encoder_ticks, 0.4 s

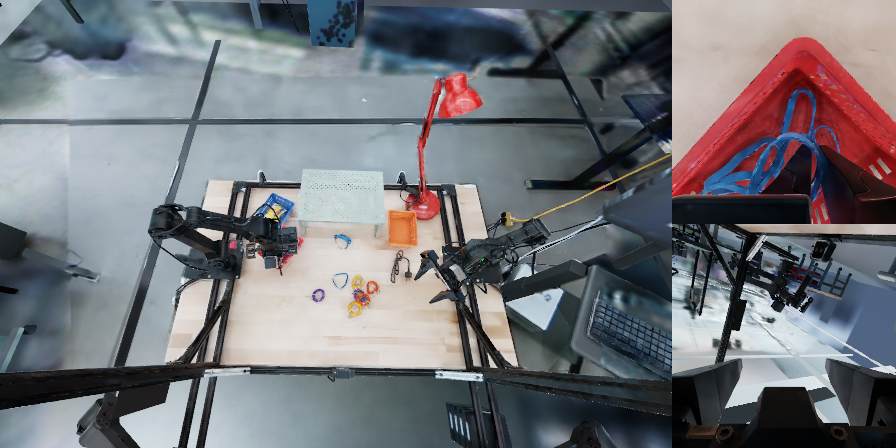R joints 24 5 0 4 -14 -19, -127 -249 198, -59 81 -2, -76 -56 -32, 79. L joints 9 80 40 -50 -1 90, 27 258 52, 1 1 -100, -12 99 0, 4. Camera -307 26 1043, 43 0 -90, 1 -100 0
2316,2109,2052,2095,1885,1829,79,2152,2957,2508,1478,2042,3077,4

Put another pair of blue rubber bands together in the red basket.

2316,2109,2052,2095,1885,1829,79,2151,2980,2480,1529,2042,3077,16
